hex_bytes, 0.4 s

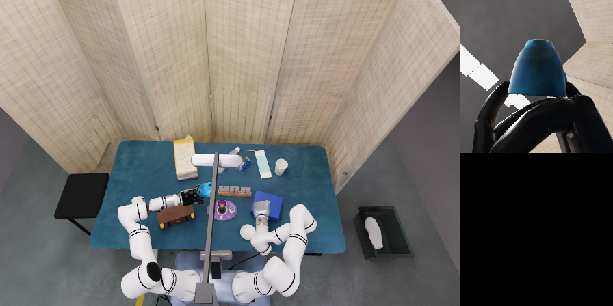R 179 1315 477, -28 96 -8, 2 8 100, 26, tips -22 102 112, -42 123 138, -43 79 93, -54 79 74, -68 84 61. L -110 1113 536, 53 -81 26, 65 58 49, 60, tips 35 83 128, 53 137 138, 49 78 87, 63 78 74, 72 83 55. Camera 1402, 2 83 56, 100 -2 0

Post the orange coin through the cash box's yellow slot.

74195F7117DE478906DEF80080080080080080080080080080080080080080080080080080080080080082B800800800800800800800800800800800800800800800
